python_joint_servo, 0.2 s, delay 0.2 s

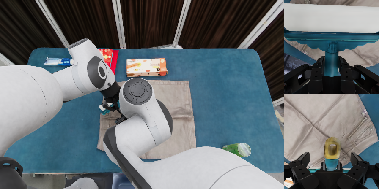R joints 7 -11 37 -152 14 150 120, 334 55 179, 10 11 -99, -73 69 0, 85. L joints -20 2 10 -142 -31 121 -80, 368 96 149, -36 -38 -85, 72 -69 0, 28. Camera 153 6 858, 37 1 -93, 4 -100 1
right.servo_j([0.123, -0.192, 0.646, -2.648, 0.247, 2.625, 2.102])
right.gripper.move(0.085)
left.servo_j([-0.344, 0.032, 0.172, -2.475, -0.539, 2.110, -1.394])
left.gripper.move(0.028)

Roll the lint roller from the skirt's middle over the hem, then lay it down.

right.servo_j([0.126, -0.196, 0.651, -2.648, 0.250, 2.621, 2.107])
right.gripper.move(0.040)
left.servo_j([-0.342, 0.033, 0.172, -2.473, -0.538, 2.108, -1.391])
left.gripper.move(0.000)
